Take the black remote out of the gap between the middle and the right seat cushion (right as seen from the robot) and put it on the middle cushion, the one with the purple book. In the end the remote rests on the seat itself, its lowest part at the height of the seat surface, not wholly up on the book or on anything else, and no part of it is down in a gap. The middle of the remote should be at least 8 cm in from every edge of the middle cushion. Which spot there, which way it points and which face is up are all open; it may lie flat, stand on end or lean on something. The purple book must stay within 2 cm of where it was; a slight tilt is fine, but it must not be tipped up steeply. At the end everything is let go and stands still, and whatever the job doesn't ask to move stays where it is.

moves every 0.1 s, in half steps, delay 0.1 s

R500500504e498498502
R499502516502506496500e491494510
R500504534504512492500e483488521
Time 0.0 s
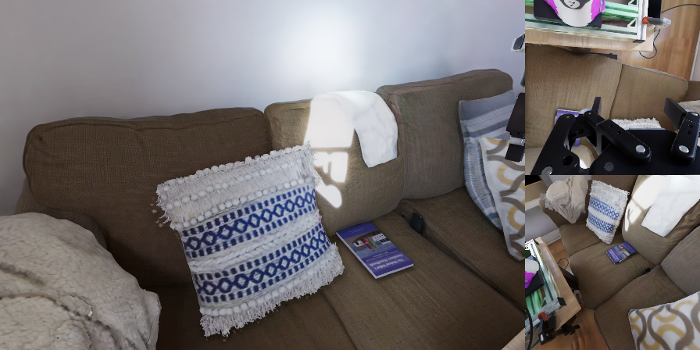C536 R609575366496595469417479448088e684483295

R501506560507522488500e470478534
R501510588509530482500e457470552
R504512612511536479500e442464571
R504518634513542475500e429460590
R505526655516548473500e420460608
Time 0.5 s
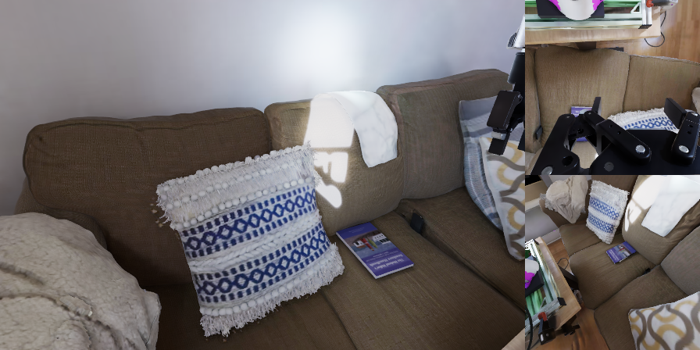C536 R610577377498597474409487460088e680481301

R508536671518554471500e411464623
R513548687520558469500e404470639
R519560697520560467500e399480653
R524574708522562467500e396492666
R530588716526562467500e396508676
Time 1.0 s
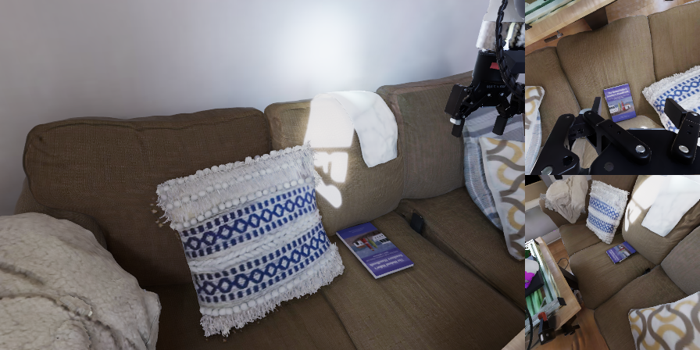C536 R613585407507599487400507493088e666476320

R536602718528562470500e399526683
R544616719530562470500e405544687
R550630715532562472500e411562687
R556642708534558474500e419580686
R563656698535554478500e430598682
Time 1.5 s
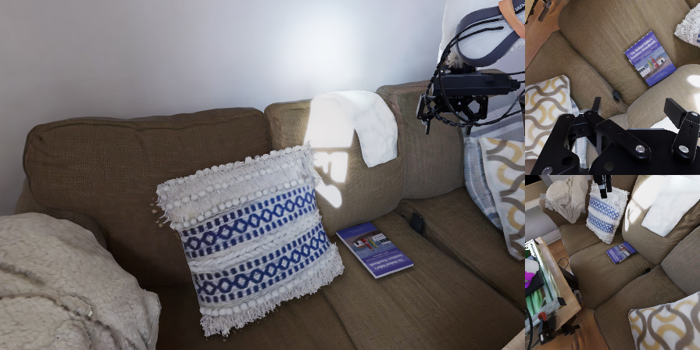C536 R622604443522597500408521534088e651480349

R566668684535552480500e440614673
R569676668535548482500e451628663
R569684652535544486500e459640652
R568688634533538490500e470648639
R568690614531534492500e479654625
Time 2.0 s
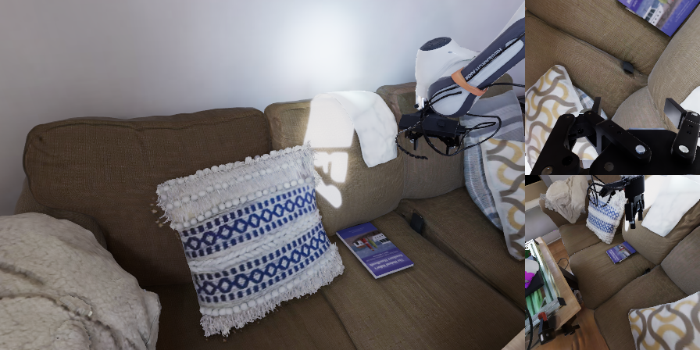C536 R637639474536593512428519567088e641502380

R567690594530530494500e490656610
R562686576528526498500e497654592
R557678557526522499500e504650578
R552668543522520501500e508644563
R544654531520518503500e511634551
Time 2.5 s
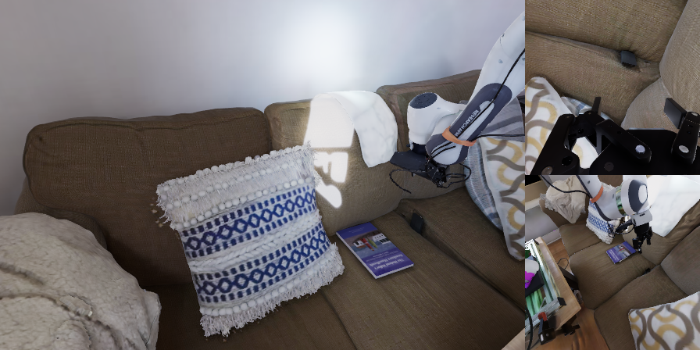C536 R648670482540590518441510580088e640524396

R539638522518514505500e514622539
R531620516516510505500e514606529
R525598511512508505500e513590521
R517574511510506505500e513570515
R511548515508504504500e510548509
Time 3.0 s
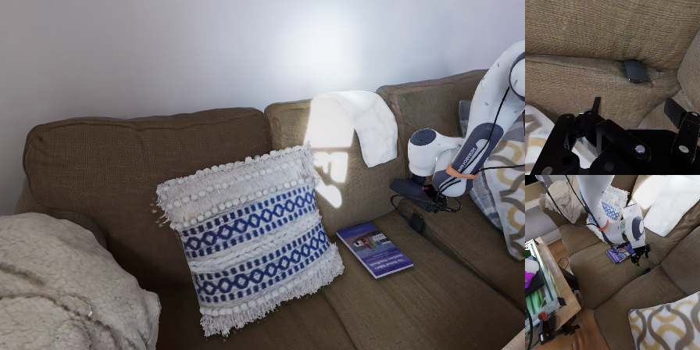C536 R655694481540589520448504585088e641543402

R505524518508502502500e508530506
R503510520506500502500
R501502518
R501500514
R501502512
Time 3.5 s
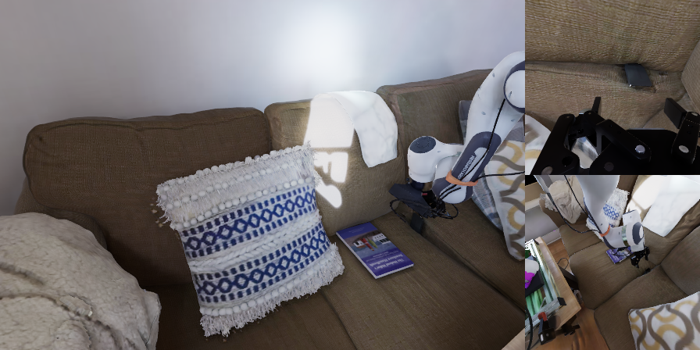C536 R656699482540589522449502586088e642548403

R501502510
R502504508
R500504504
R498504502
R496502500
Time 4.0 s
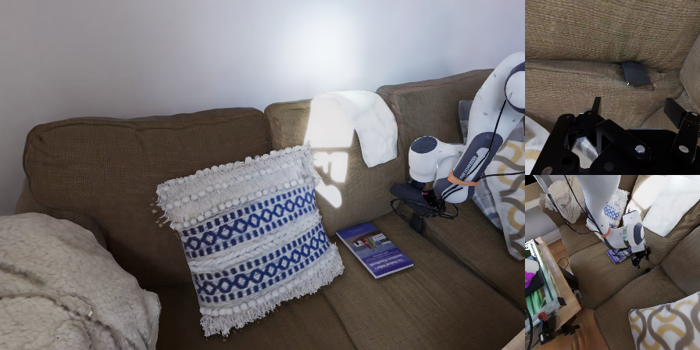C536 R657699483539589523449500586088e643548404

hold
hold
hold
hold
hold
R502514506502500494479
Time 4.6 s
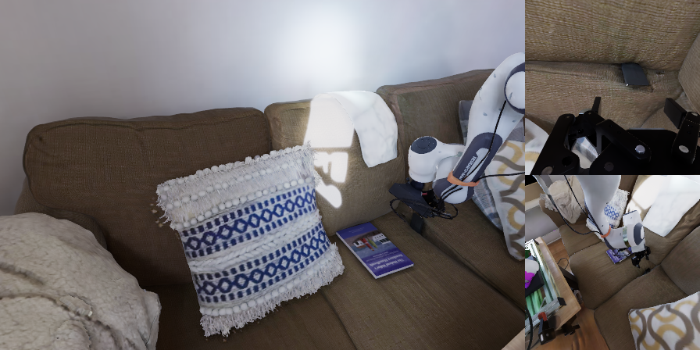C536 R656699483538589523449500586088e643549404

R501528512507500488479
R503550520511500481483
R506568528516500471493
R508574535518500465500
R508572541520498463500
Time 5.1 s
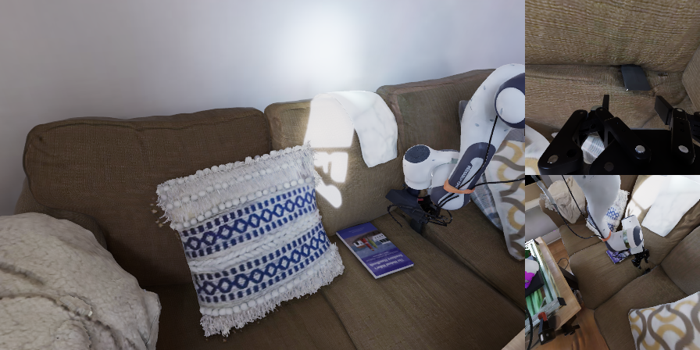C536 R657706484544586526450499586067e640557403

R506552538518498471500
R508540539516496473500
R514530537515498475500
R516524535513498477500
R510516529511498483500
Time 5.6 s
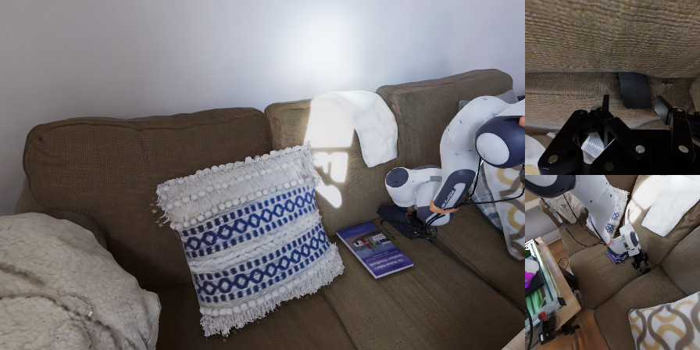C536 R658716488556576533449500586067e634573399

R509514525509498486500
R509510523507498488500
R509508521505500490500e516534495
R509508519502500492500e520530497
R507506514
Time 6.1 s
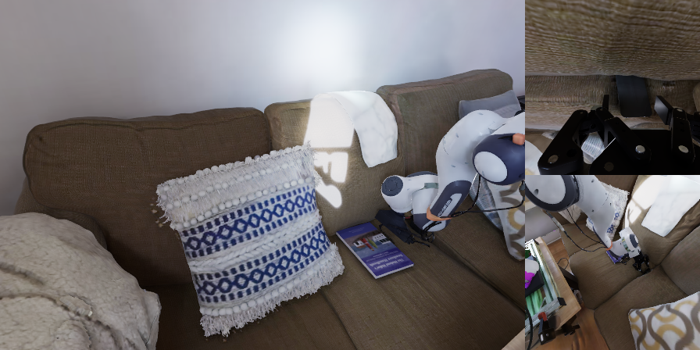C536 R659720491559572536448499586067e636581398

R511506513
R511506511
R508504508
R504502506
R500498504
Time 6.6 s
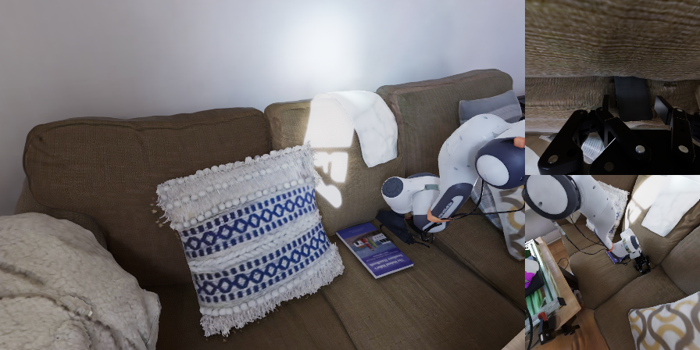C536 R661722492559572536449498586067e638584398

R500496502
R500496502
R502496502498500494500
hold
hold
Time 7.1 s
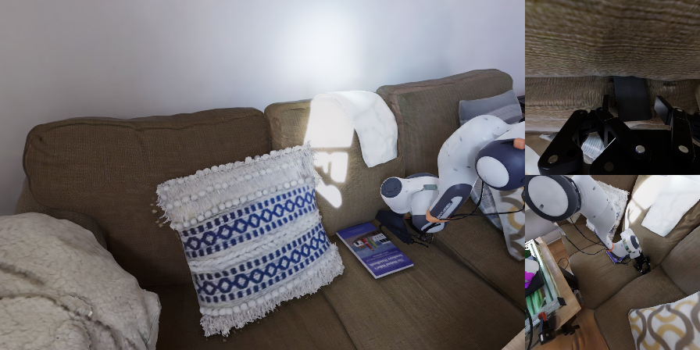C536 R661721492560571536449499586067e638585397

hold
hold
hold
hold
hold
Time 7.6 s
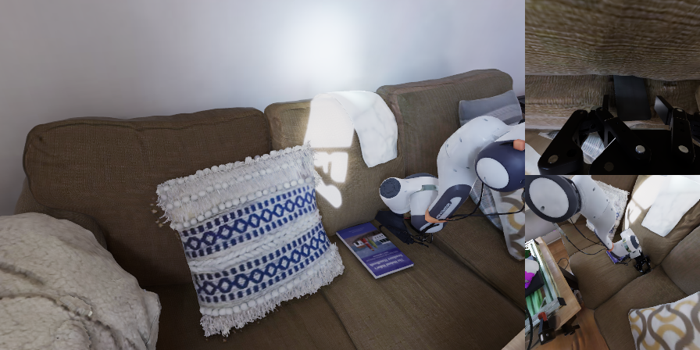C536 R661721493561571536449500586067e638585397

R500500498500500500460
R500500498500500500460
R500500498500500500460
R500500498500500500460
R500500498500500500460
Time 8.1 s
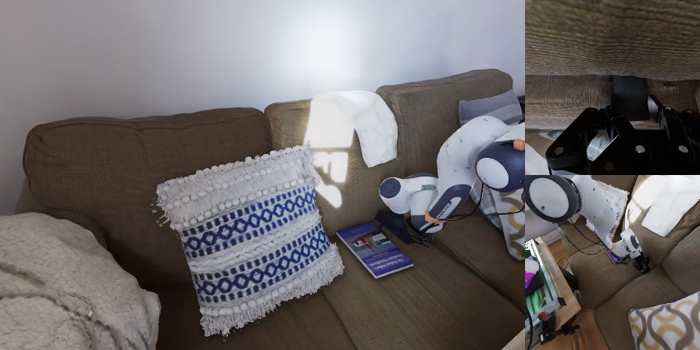C536 R661721493561571536449500586048e638585397

R500500498500500500460
R500500498500500500460
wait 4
R498480498
R496460498
R492418498
R490378499
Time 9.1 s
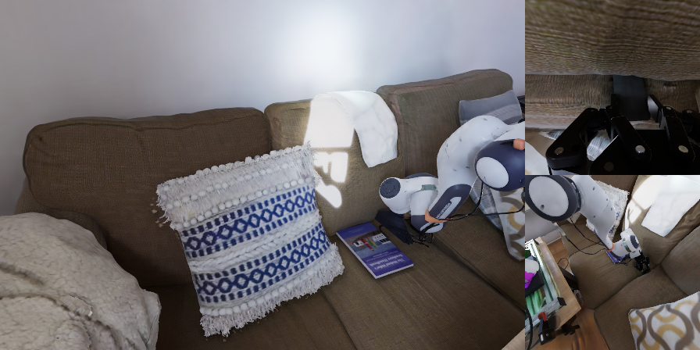C536 R661720492561570536448501586048e637583398

R486342499
R486322493
R489320481496500508490
R490326469491500512490
R495362454481494523490
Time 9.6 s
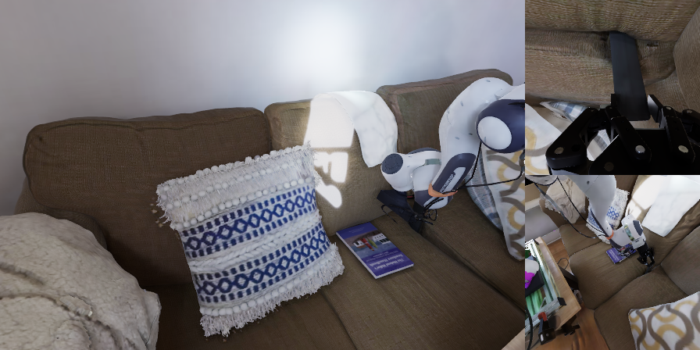C536 R658697496561570537448500586048e632562400

R495396444470490532490
R496432434464486540490
R498452434459486544490
R496462434459486546490
R492466437461486546490
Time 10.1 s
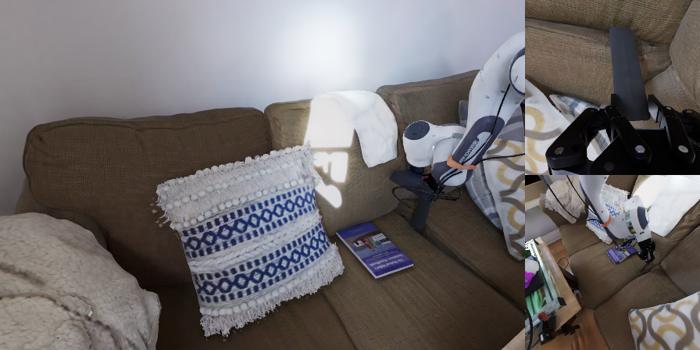C536 R658683489547585526443506582048e641539401

R488468435463486544490
R488472435465484544490
R488476431465484544490
R492480429466484542490
R496484426466486540490
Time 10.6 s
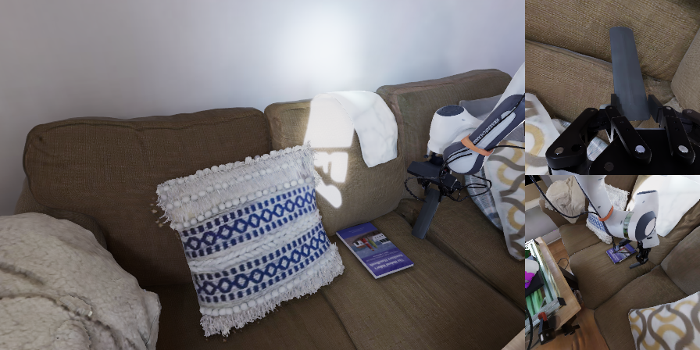C536 R657682479520598507434509574048e663531402

R496486424464486540490
R496490422464486540490
R496498424466486540490
R496508424466486540490
R494516424466486540490
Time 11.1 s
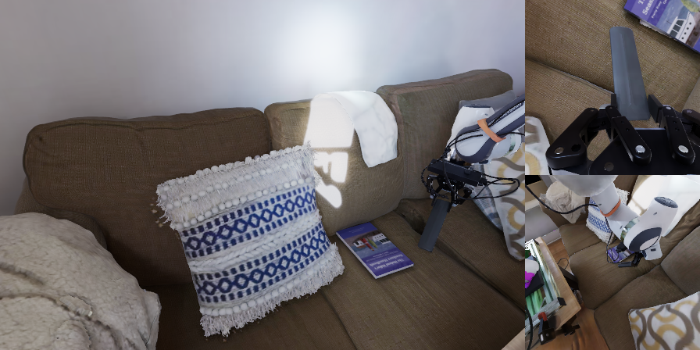C536 R658682464497599484425508565048e683531399

R494522426466486540490
R494526432466488540490
R496530438466488540490
R495534440466490540490
R497538442466490542490
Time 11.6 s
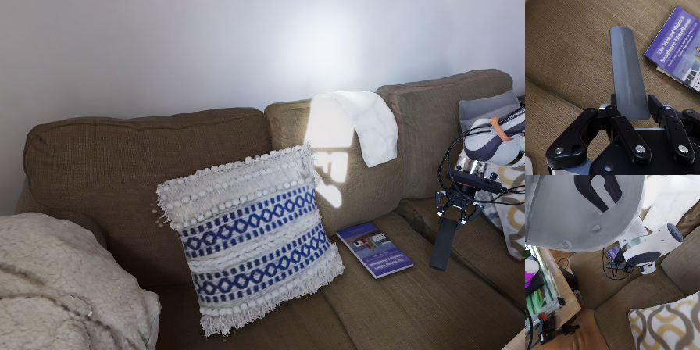C536 R658688445476587458416503555048e696542397

R497540444466490542490
R497542448464490542490
R497546450464490540490
R497548456470494534490
R496548464476496527490
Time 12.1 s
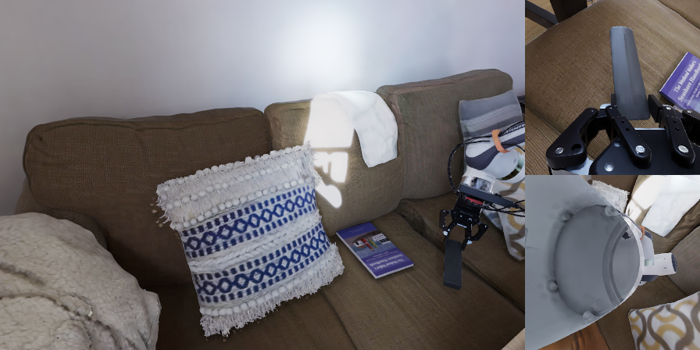C536 R658695432463569438412495547048e701557396

R498544470483498521490
R501534478485500515490
R503520490489502511490e476540505
R506514496492502508490e473526509
R510510499494500504490
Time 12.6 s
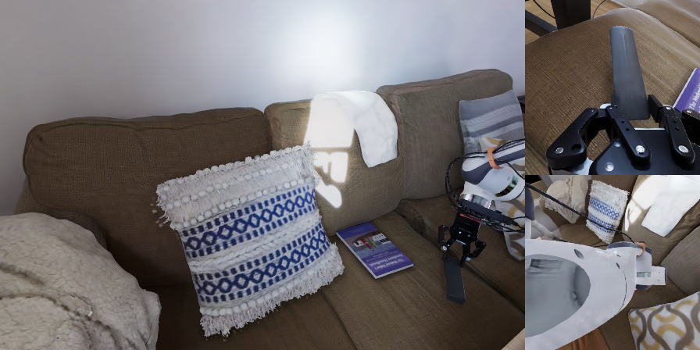C536 R656704424456557431412488546048e700571396

R510508499
R508508498
R508508494494498500490
R510510493494498500490e475512509
R510512493494500500490e473512511
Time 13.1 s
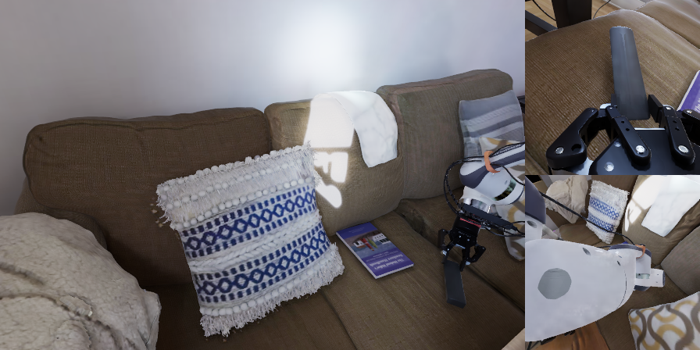C536 R656706422455555430412487546048e698573396

R510508499
R510502505
R510498509
R512494509
R512494507
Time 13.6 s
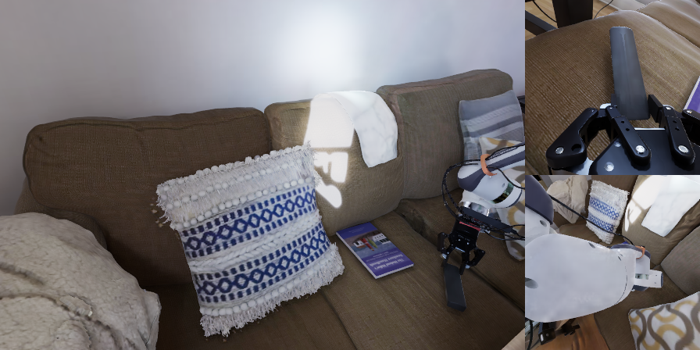C536 R656708421455554429412487546048e696575397

R510496505
R506496502
hold
hold
hold
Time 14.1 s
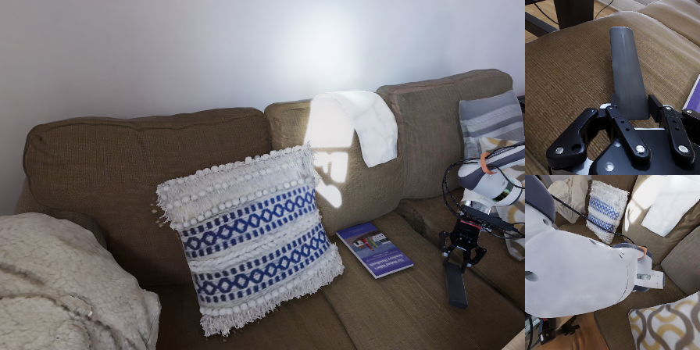C536 R658707422455554429412488546048e695575397

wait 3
R500506500
R500510500
R500514500
R500520500
R498524500
R498526500e474522505
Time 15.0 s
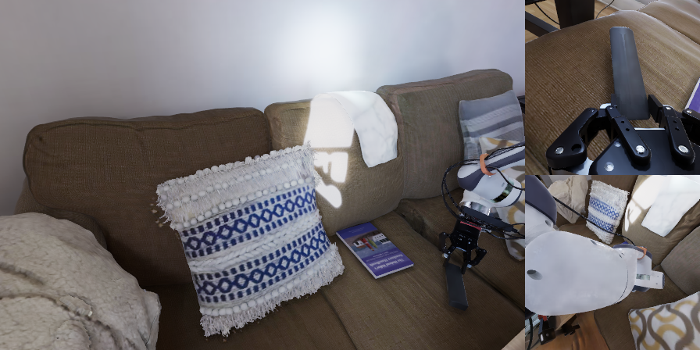C536 R658708421456554428412489546048e694576397

R498526502e470524506
R498526504
R498524506
R498524504
R500526502
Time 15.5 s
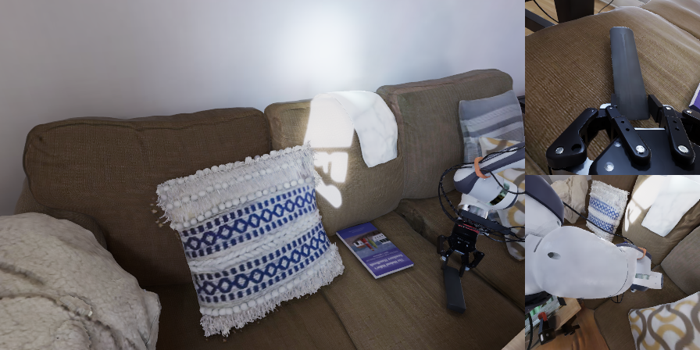C536 R658712421456554428412489546048e690578398

R502526500
R502528500e476530499
R500528500e474530499
R500532500
R498538500
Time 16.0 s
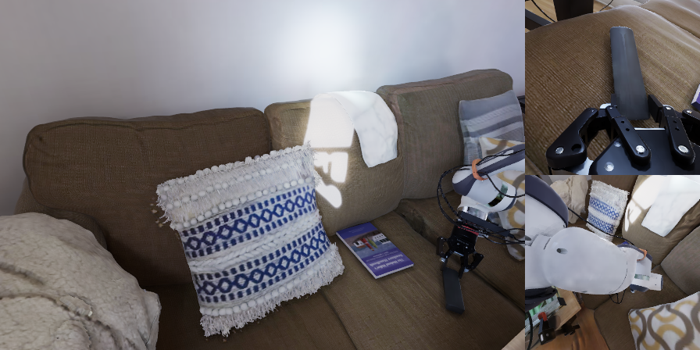C536 R658713422455553428412488547048e688581398

R500500500500500500490
hold
hold
hold
hold
R502500500500500500522
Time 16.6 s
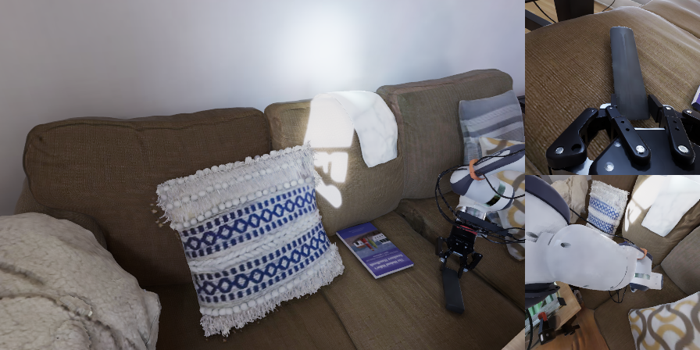C536 R658713422455552427412489546048e687582398

R502500500500500500522
R502500500500500500522
R502500500500500500515
R502500498500500500505
hold
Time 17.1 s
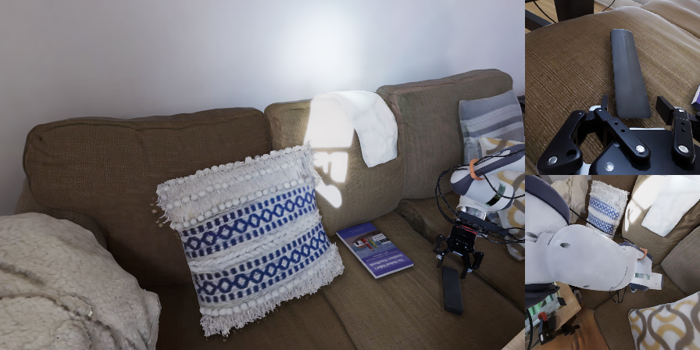C536 R658713422455552427412489546070e687582398

hold
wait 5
R504476506500500500518
R509450515500500500518
R515406525500500500515
R518368531500500500505
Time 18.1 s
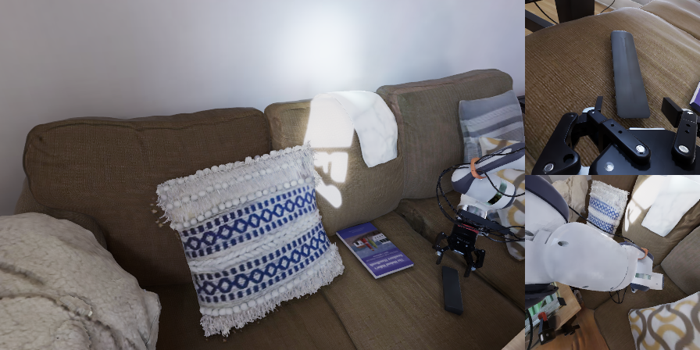C536 R659711423455553428412489546085e688579399

R515362525
R511372515
R504414500
R494452492
R491480487494504498500
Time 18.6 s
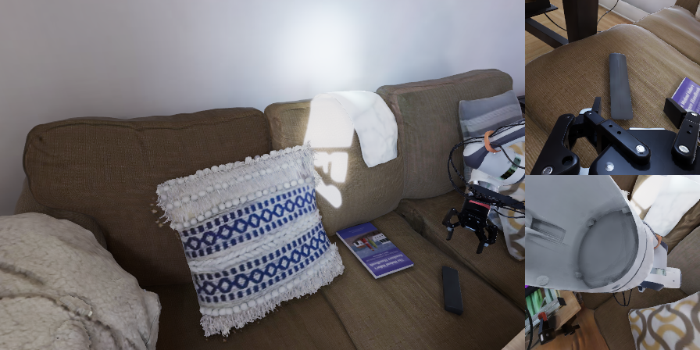C536 R663691428456554428411487544087e692563401

R487494489496504498500
R488498495496506498500
R492498502498506498500
R494498506
R496498508
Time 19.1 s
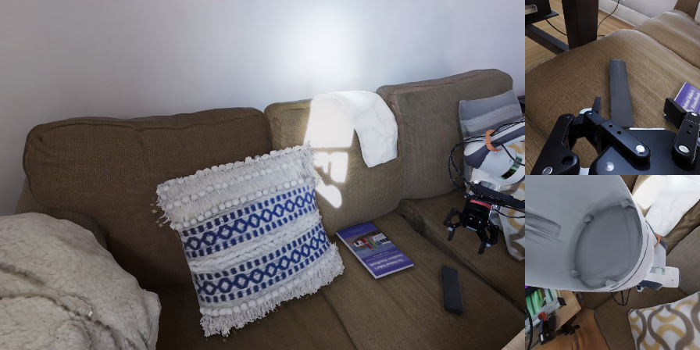C536 R661690426456552427411488545087e692561401

R498500506
R500502504
hold
hold
hold
hold
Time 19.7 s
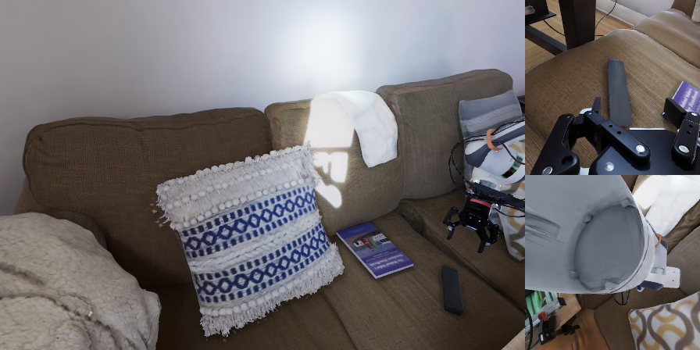C536 R661689427455552427412489546087e692560400

hold
hold
hold
hold
hold
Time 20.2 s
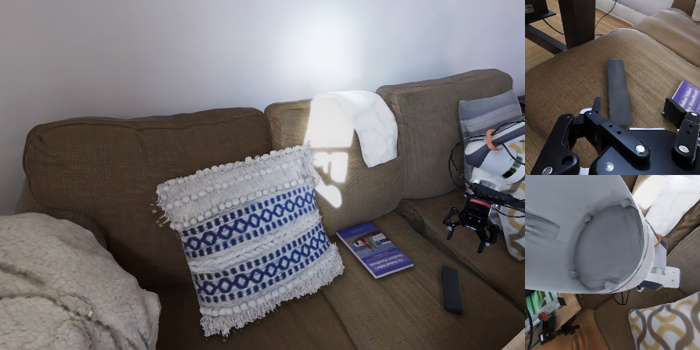C536 R661690427455552428412489546087e692560400

hold
hold
hold
hold
hold
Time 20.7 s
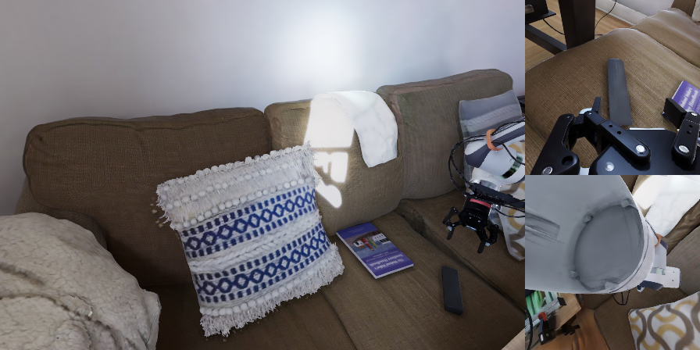C536 R661690427455552428412489546087e692560400

done
